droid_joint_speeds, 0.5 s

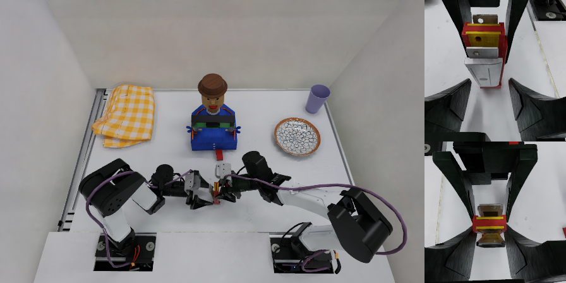R joints 41 76 30 10 -42 -26, 176 -15 90, 1 91 -42, 100 -1 0, 40. L joints -37 102 16 71 52 12, 177 10 52, 0 -99 -17, -100 0 1, 61. Camera -139 -17 935, 53 2 -85, 1 -100 -2

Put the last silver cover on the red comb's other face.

[0.00, 0.00, 0.00, 0.00, 0.00, 0.00, 0.69, 0.55, -0.70, -0.01, -1.02, 0.35, 0.35, 0.36]
